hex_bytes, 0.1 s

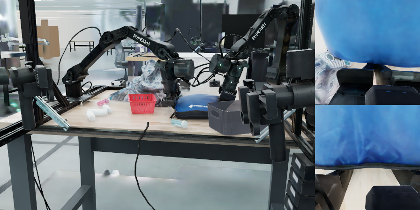R 261 296 1215, -26 96 7, 19 -2 98, 80. L 73 293 1242, 21 92 32, -22 36 -91, 0. Camera 316, 0 22 97, 100 0 0

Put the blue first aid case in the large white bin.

80F7BF74080B7E87F60008438017537A689A7EFFFF
